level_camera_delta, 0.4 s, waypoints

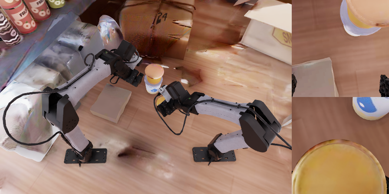R 91 816 446, -39 82 42, 73 1 68, 87. L -73 695 530, 24 90 36, 83 0 -55, 93. Camera 900, -1 86 52, 100 1 0

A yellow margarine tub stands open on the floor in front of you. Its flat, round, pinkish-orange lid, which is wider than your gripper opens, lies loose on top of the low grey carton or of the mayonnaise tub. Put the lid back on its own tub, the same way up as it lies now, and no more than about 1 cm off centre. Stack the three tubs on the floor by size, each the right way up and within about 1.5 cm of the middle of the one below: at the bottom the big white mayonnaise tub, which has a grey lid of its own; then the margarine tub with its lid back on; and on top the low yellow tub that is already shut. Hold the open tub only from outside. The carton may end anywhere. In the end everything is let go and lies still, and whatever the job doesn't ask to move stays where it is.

R502426506499501499497 L449472503514487492501
